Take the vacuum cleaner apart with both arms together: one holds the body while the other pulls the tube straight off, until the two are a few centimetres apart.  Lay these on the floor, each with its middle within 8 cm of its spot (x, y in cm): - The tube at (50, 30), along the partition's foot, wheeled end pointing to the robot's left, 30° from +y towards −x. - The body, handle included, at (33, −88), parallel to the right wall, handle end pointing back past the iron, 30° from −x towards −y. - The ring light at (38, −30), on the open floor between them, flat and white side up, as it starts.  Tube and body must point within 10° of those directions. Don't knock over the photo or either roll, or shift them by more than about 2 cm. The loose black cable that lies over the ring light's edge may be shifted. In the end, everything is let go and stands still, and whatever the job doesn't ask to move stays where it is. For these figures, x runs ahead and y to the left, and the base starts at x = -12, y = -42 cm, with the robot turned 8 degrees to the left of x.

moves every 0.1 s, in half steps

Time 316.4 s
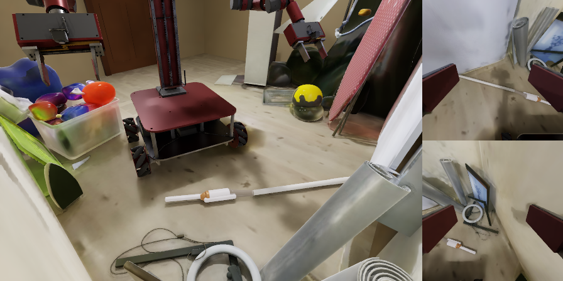C535 R420539365532567433410498456092e358503482 L602552473533568434410501456092e547506594 E500569

R511510519503488508500 L495510506504484511500 B500500499
R512524535505478516500 L489520513506466519500
R520532550508468520500 L488524512507462521494
R523536561508462524500 L486522511508464524494
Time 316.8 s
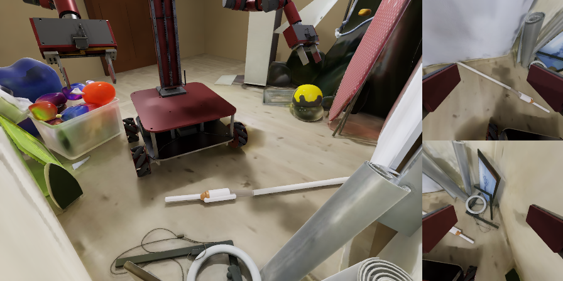C535 R426545375536574444421492439092e356503481 L600557475537575446423493437088e536506585 E500568

R523538561508462524500 L486522511508464524494
R523540561510462525500 L484522510506462523495
R523538558510464525500 L486522511507462521495
R524536559508464524500 L484522510507462521500
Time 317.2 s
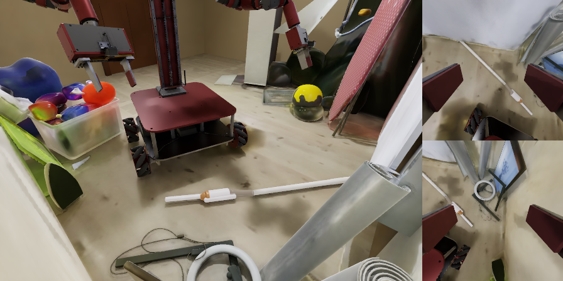C535 R434553390536584460445484418092e355502477 L598562478537585461446486417081e527504572 E500568

R525536562508462524500 L486522511506462523495
R525538562510460525500 L486522511506464523495
R524538559510462525500 L486520511509464522494
R526538560508462524500 L487520509509464522495
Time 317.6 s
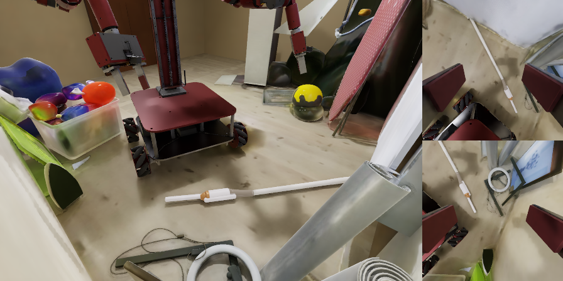C535 R441561404530592476476483404092e360501473 L595568481531592477474484405075e523499560 E500568

R527536558508462524500 L487520509507464521495
R527536558508462524500 L486522511506462523500
R526536560508462524500 L488522512506462523495
R524538559508462524500 L487520509507464521495
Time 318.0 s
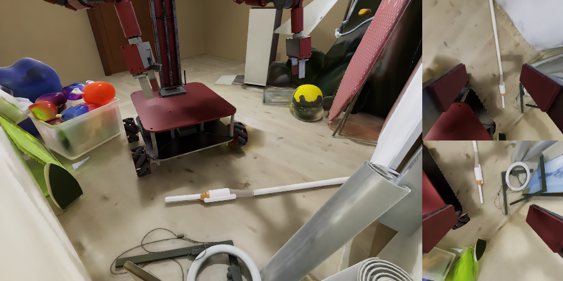C535 R448569419518598490508488401092e370500470 L592573484519598490505488401069e525495550 E500568

R527536558508462524500 L487520509507464521494
R529536559510462525500 L487522509506462523500
R523530549507468521500 L488520512506462523495
R516526539506474519500 L488520510507464521500
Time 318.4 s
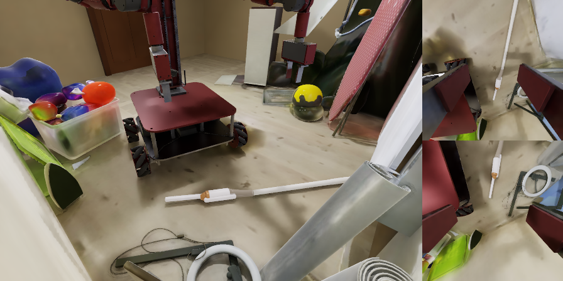C535 R455576431505600499533497406092e381498468 L588578486505600498531496405063e530492543 E500568

R508514520504486511500 L494510504505480513500
hold
R492502494
R491502496
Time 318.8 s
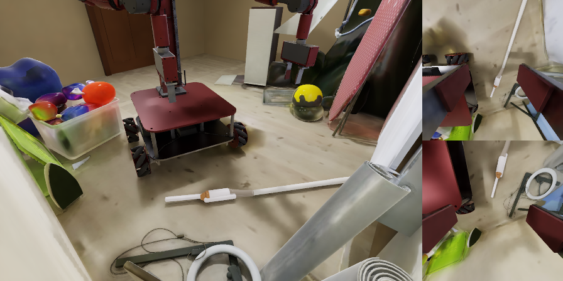C535 R457578434501600500539500408092e386496468 L588579486500600500540500409062e533490540 E500568

R489502495
R493500496
R497500496
hold
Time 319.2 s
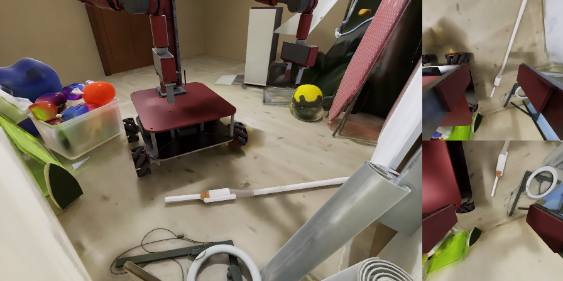C535 R456578433500600500539500408092e386497468 L588579487500600500540500409062e533491540 E500568

hold
R500514500e497514501 L499514502e497514501
R500528500e497528501 L500528500e497528501
R500536500e497534501 L500536500e499534502
R500534500e497534501 L500534500e499534502
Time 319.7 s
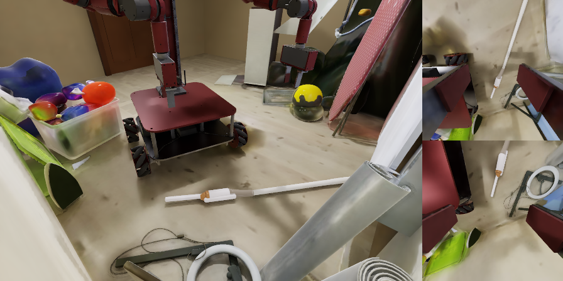C535 R456582433500600500539500408092e386501468 L588583487499600500540500408062e533494540 E500568

R500536500e497534501 L498536499e499534502
R500536500e497534501 L500534500e499534502
R498536499e497536501 L500534500e499534502
R498536499e497536501 L500536500e498536499
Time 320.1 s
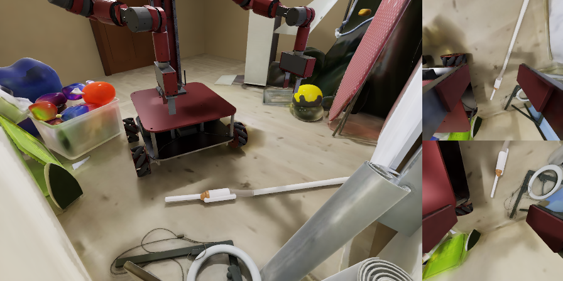C535 R456590433500600500539500408092e386509468 L588591487499600500540500408062e533502540 E500568

R500534500e497536501 L500536500e498534499
R500534500e499534502 L501536498e499534502
R500536500e499534502 L500536500e499536502
R500536500e498536499 L500534500e499536502
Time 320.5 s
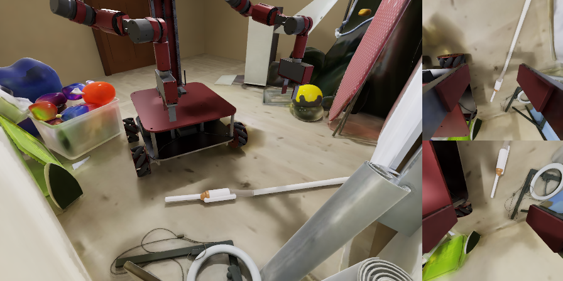C535 R455596433500600500539500408092e385515468 L588597487499600500540500408062e533508540 E500568

R500536500e498536499 L500534500e497536501
R501536498e499534502 L500536500e499534502
R500536500e499534502 L500536500e499534502
R500534500e497536501 L500534500e499534502
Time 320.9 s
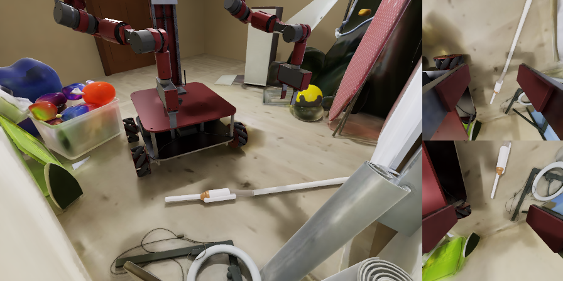C535 R455603433500600500539500408092e385522468 L588604487499600500540500408062e533515540 E500568

R498536499e497536501 L500536500e497536501
R500536500e497536501 L500536500e500536500
R501534498e498534499 L500534500e499534502
R500536500e497534501 L500534500e499534502
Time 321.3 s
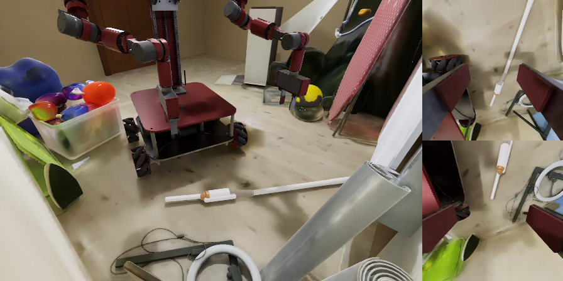C535 R455610433500600500539500408092e385529468 L588611487500600500540500408062e533522540 E500568

R500536500e497536501 L500536500e500534500
R500536500e497536501 L500536500e500536500
R500536500e497536501 L501536498e500536500
R500534500e497536501 L501536498e500534500
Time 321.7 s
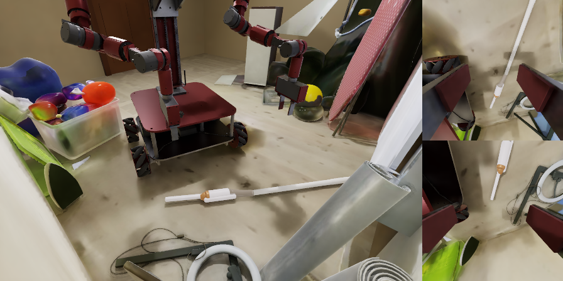C535 R455618433500600500539500408092e385537468 L588619487499600500540500408062e533530540 E500568

R500536500e497534501 L500534500e499534502
R500536500e499534502 L500534500e499534502
R500534500e499536502 L500536500e497534501
R500536500e497536501 L500536500e497536501
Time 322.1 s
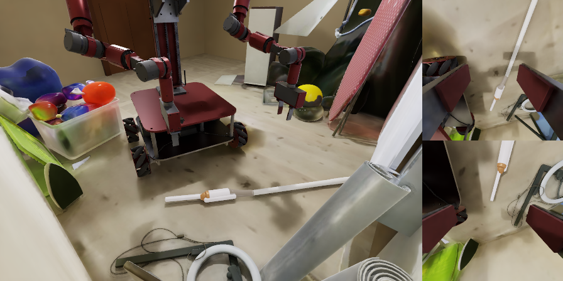C535 R455625433500600500539500408092e385544468 L588626487499600500540500408062e533537540 E500568

R498536499e497536501 L500534500e499536502
R498536499e497534501 L500536500e499536502
R501536498e498534499 L500536500e499534502
R501536498e500534500 L500534500e497534501
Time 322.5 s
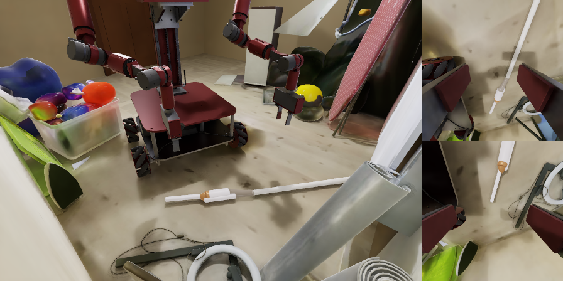C535 R455631433500600500539500408092e385550468 L588632486499600500540500408062e533543540 E500568

R500534500e499536502 L500534500e497536501
R500534500e497536501 L500536500e499536502
R500536500e498534499 L500536500e499536502
R500536500e497534501 L500536500e499534502
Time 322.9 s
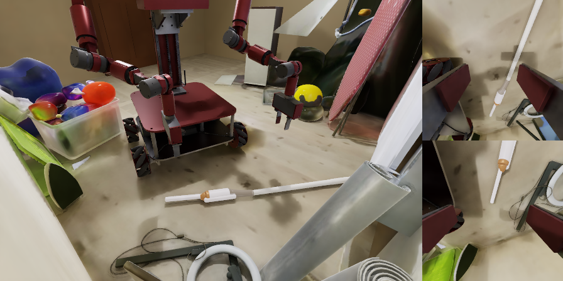C535 R455639433500600500539500408092e385558468 L588640486500600500540500408062e533551540 E500568

R500536500e499536502 L500536500e498534499
R500536500e499536502 L500536500e497536501
R500536500e498534499 L501534498e499536502
R500536500e498534499 L502534501e499534502
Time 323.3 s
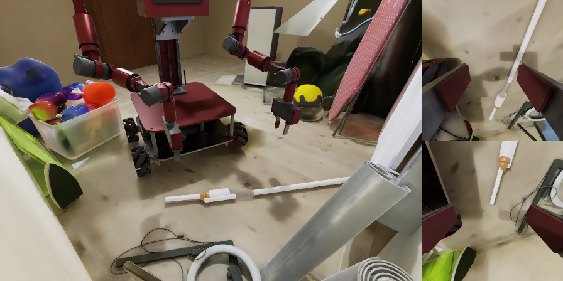C535 R455646433500600500539500408092e385565468 L588647487499600500540500408062e533558540 E500568

R500534500e499534502 L500536500e499534502
R501534498e499536502 L500536500e499536502
R499536497e498536499 L500534500e497536501
R498536499e497536501 L500536500e497534501
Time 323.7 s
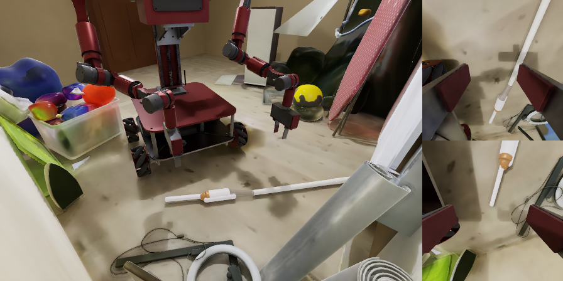C535 R455653433500600500539500408092e385572468 L588654486499600500540500408062e533565540 E500568

R500536500e497534501 L500536500e499534502
R500536500e497534501 L500534500e499536502
R500534500e497536501 L500534500e499536502
R500536500e497536501 L500536500e500534500
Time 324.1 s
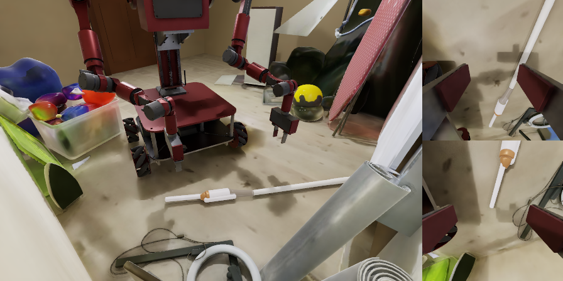C535 R455660433500600500539500408092e385579468 L588661486500600500540500408062e533572540 E500568

R500536500e497534501 L500536500e498534499
R500536500e497536501 L500536500e499534502
R498536499e497536501 L500536500e499536502
R498536499e497536501 L500534500e499536502
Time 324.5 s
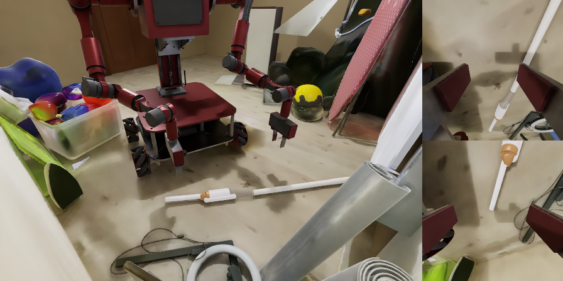C535 R455667433500600500539500408092e385586468 L588668487499600500540500408062e533579540 E500568

R500536500e499534502 L500534500e499534502
R500534500e500534500 L500536500e500534500
R501534498e498536499 L500536500e498534499
R501524498e500524500 L500524500e500524500
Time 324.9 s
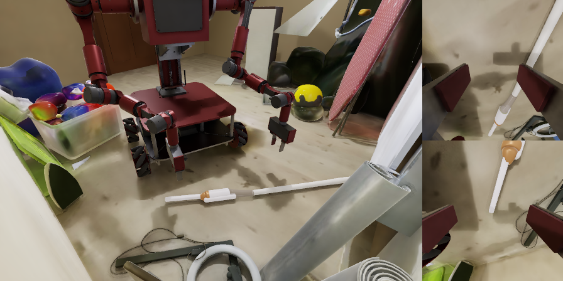C535 R455674433500600500539500408092e385592468 L588675487499600500540500408062e533586540 E500568

R500512500e499512502 L501510498e499512502
R500506500e497506501 L502504501e500506500
R500506500e498508499 L500506500e497508501
R500506500e496510498 L500506500e496508498
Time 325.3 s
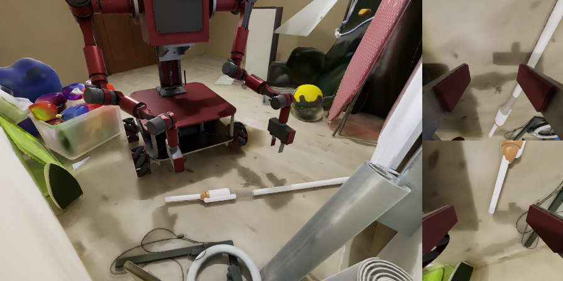C535 R455675433500600500539500408092e385593468 L588676487499600500540500408062e533587540 E500568

R500506500e496512500 L500506500e496510498
R498508499e497510501 L500508500e497508501
R500504500e497506501 L500506500e499506502
R500504500e497508501 L500504500e497508501
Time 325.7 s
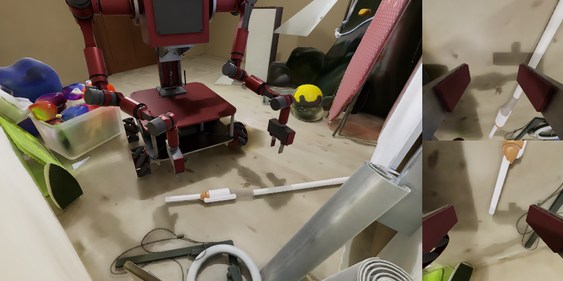C535 R455676433500600500539500408092e385594468 L588677487499600500540500408062e533588540 E500568

R500506500e498510499 L500504500e496510500
R500506500e498512499 L500506500e496510500
R501508498e498508499 L500508500e498508499
R501506498e498506499 L500504500e497506501
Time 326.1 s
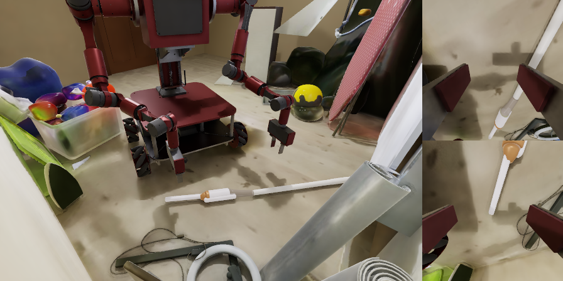C535 R455677433500600500539500408092e385595468 L588678487499600500540500408062e533589540 E500568

R500504500e497508501 L500504500e497508501
R500504500e497512501 L500506500e498510499
R500504500e497510501 L500504500e496510498
R498504499e497506501 Le498504499
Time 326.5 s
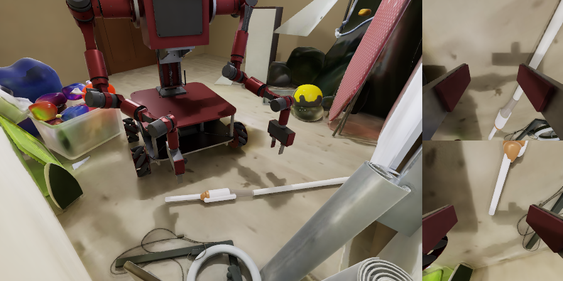C535 R455678433500600500539500408092e385597468 L588679487500600500540500409062e533591540 E500568

Re497500501 Le500500500
Re498500499 Le499500502
Re499500502 Le499500502
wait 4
R500514500e500516500 L500516500e499516502
R500530500e499530502 L500530500e500530500
R500536500e500536500 L500536500e499536502
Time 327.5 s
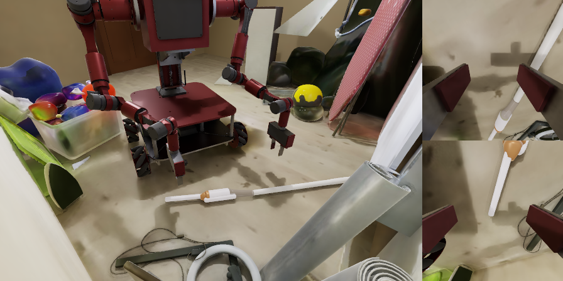C535 R455681433500600500539500408092e385600468 L588683487500600500540500409062e533594540 E500568

R502534501e498534499 L500534500e500534500
R500536500e498534499 L500534500e498534499
R500524500e499524502 L500524500e500522500
R500512500e499512502 L500512500e499512502
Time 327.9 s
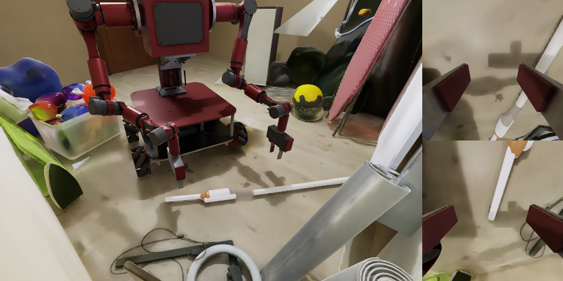C535 R455687433500600500539500408092e385605468 L588688487500600500541500409062e533599540 E500568

R500506500e497506501 L500506500e499506502
R501504498e498508499 L502506501e497508501
R500504500e497510501 L500504500e496510500
R500506500e497514501 L500504500e496512500
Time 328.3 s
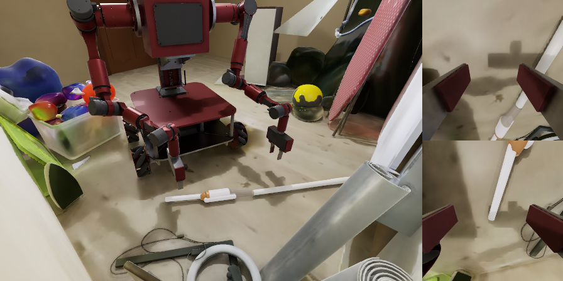C535 R455688433500600500539500408092e385606468 L588689487500600500540500409062e533600540 E500568

R500508500e497510501 L498508499e497508501
R500506500e497506501 L500506500e498506499
R500506500e498508499 L500506500e498508499
R500504500e497510501 L500506500e496510500
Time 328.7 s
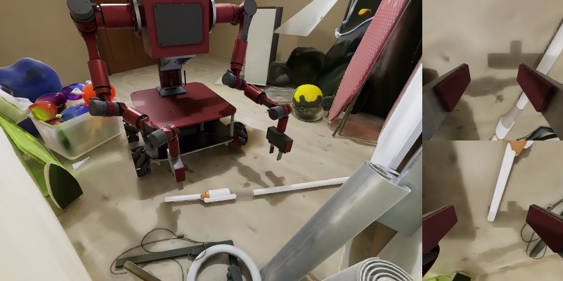C535 R455689433500600500539500408092e385607468 L588690487499600500540500408062e533600540 E500568

R498504499e497512501 L500506500e496512500
R500508500e497510501 L498506499e497508501
R500506500e498506499 L500504500e497506501
R500506500e498508499 L500506500e498508499
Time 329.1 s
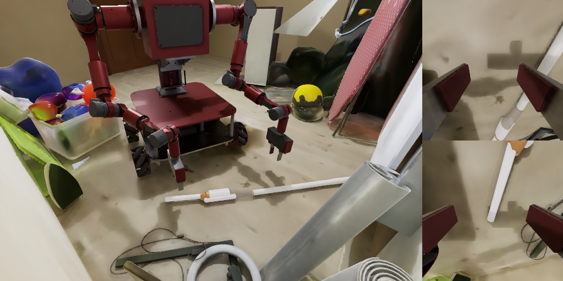C535 R455690433500600500539500408092e385608468 L588691487499600500540500408062e533602540 E500568

R501506498e498510499 L500506500e496508498
Re498510499 Le496508498
R497504501e497506501 Le497504501
Re497502501 Le499500502
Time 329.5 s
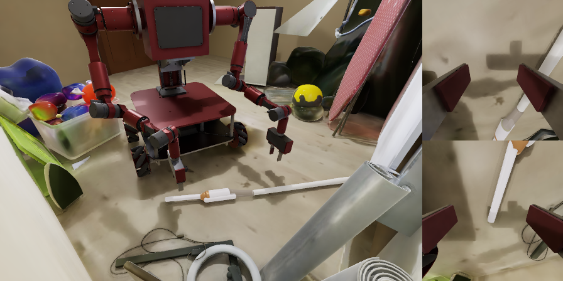C535 R455690433500600500539500408092e386609468 L588692487500600500541500409062e533603540 E500568

Re499500502 Le499500502
Re499500502 Le499500502
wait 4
B502505498
B503509496
B505514494
B506517494
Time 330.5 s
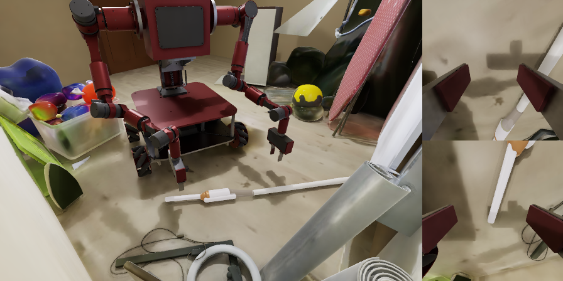C535 R456690433500600500538500408092e386609468 L589692487500600500540500408062e534603540 E500568

B507518493
B507519493
B507518493
B507519493
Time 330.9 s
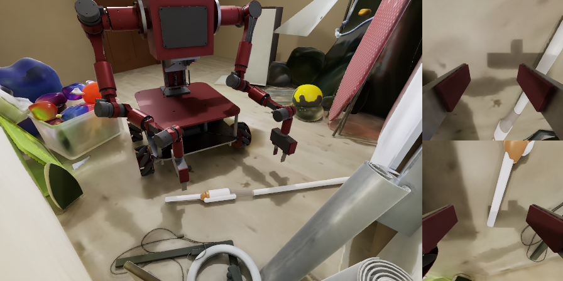C535 R460690434500600500537500407092e391609470 L594692485500600500539500408062e539603540 E500568

B507518493
B507518493
B506519493
B506519492
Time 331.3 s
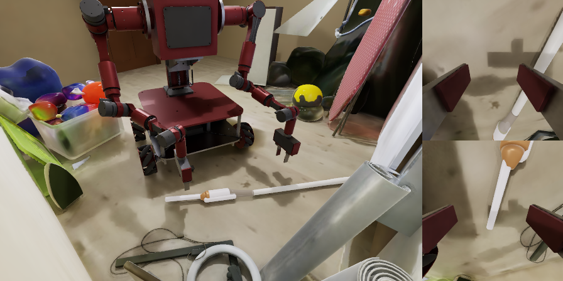C535 R463690434500600500536500407092e394609471 L597692484500600500538500407062e543603539 E500568

B506519492
B507518493
B507518493
B507518493
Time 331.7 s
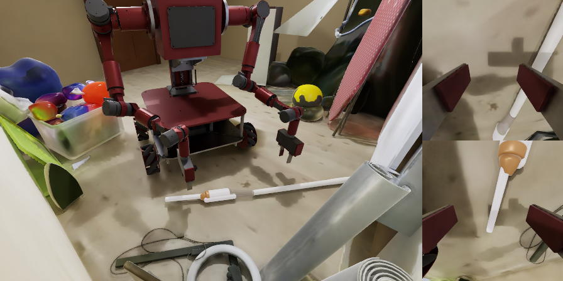C535 R466690435500600500535500406092e398609473 L602692483500600500536500407062e549603538 E500568

B507518493
B507518493
B507518493
B506519492
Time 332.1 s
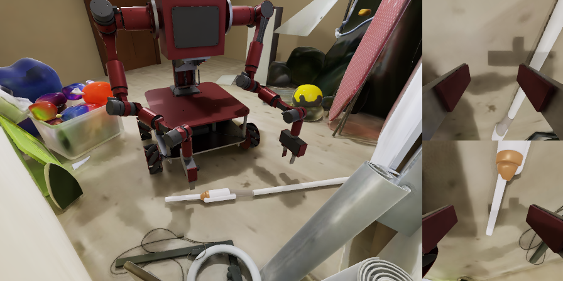C535 R469690435500600500533500406092e402609474 L605692481500600500535500406062e553603538 E500568

B506519493
B506519493
B507519492
B507518493
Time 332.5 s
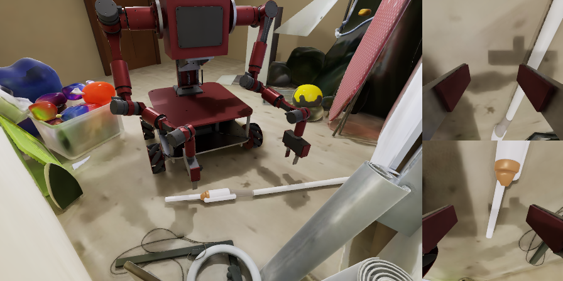C535 R473690436500600500532500405092e406609475 L609692480500600500534500406062e558603537 E500568

B507518493
B507518493
B507518492
B507519493
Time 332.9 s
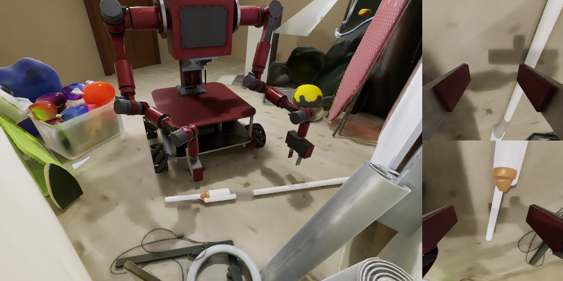C535 R476690436500600500531500405092e409609476 L613692478500600500533500405062e563603536 E500568

B506519493
B506519492
B506518493
B507518493
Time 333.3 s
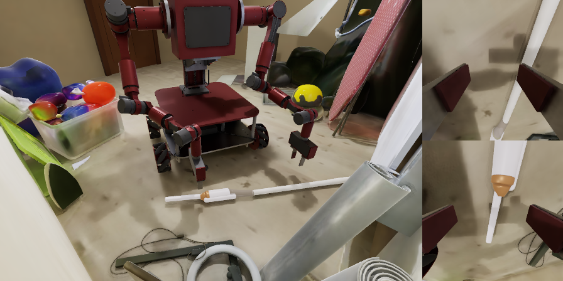C535 R479690436500600500530500404092e413609478 L617692477500600500532500405062e567603535 E500568

B507518493
B507518493
B507519492
B507519492
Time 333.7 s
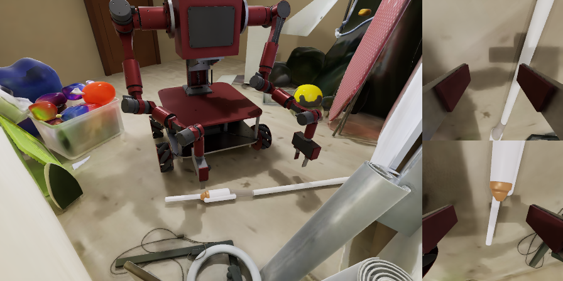C535 R483690436500600500528500404092e417609479 L621692475500600500530500405062e572603534 E500568

B506519492
B506518493
B506518493
B507518493
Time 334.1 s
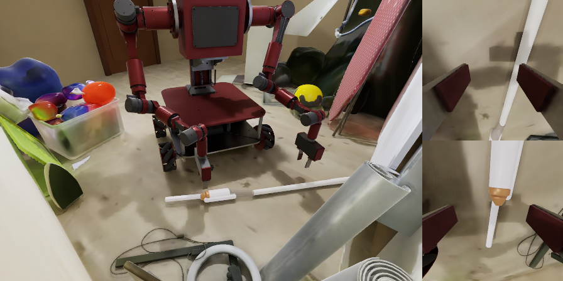C535 R486690437500600500527500404092e421609480 L625692474500600500529500404062e576603533 E500568

B507518493
B507519493
B507519493
B506519493
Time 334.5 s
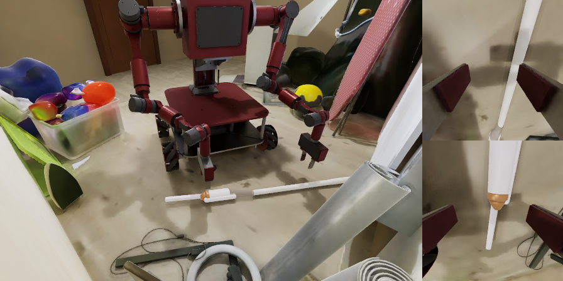C535 R489690437500600500526500403092e424609481 L628692472500600500528500404062e580603532 E500568

B506519493
B506518492
B507518492
B507518493
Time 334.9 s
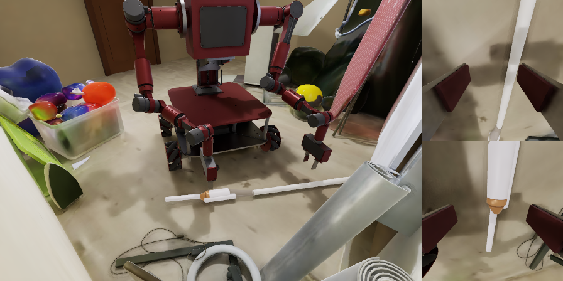C535 R492690437500600500524500403092e429609482 L632692470500600500526500404062e585603531 E500568

B507518493
B507519493
B506519493
B506519492
